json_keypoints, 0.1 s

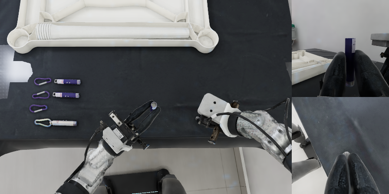R 259 -182 44, 30 48 -82, 85 -52 1, 3. L 277 -50 134, 55 -76 35, -81 -59 1, 12. Camera 149 -8 719, 26 -5 -96, -11 -99 3
{"right": {"points": [222.7, -239.8, 142.5, 249.0, -176.0, 43.6, 268.3, -187.7, 43.7]}, "left": {"points": [210.7, 41.4, 92.7, 264.2, -58.8, 134.5, 289.8, -40.3, 134.2]}}

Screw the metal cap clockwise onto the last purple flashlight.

{"right": {"points": [222.7, -240.0, 142.7, 250.1, -176.8, 43.9, 267.1, -187.2, 44.0]}, "left": {"points": [210.9, 41.5, 92.8, 269.1, -55.3, 134.7, 285.3, -43.5, 134.5]}}
